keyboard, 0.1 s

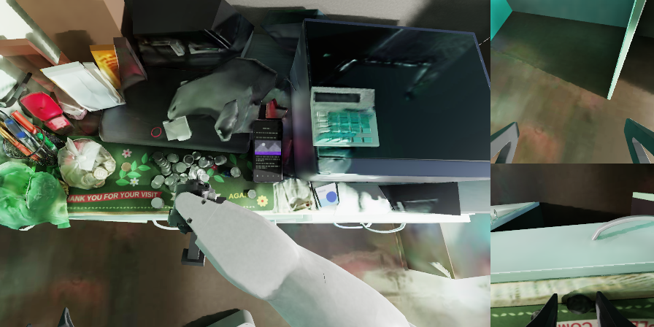R -44 575 31, 1 100 -1, -100 1 9, 32. L -495 823 -263, -36 62 69, 92 14 36, 89. Base. Camera 590, 10 96 26, 100 -10 0

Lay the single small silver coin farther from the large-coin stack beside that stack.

R> a1 r1 w1 L> x1
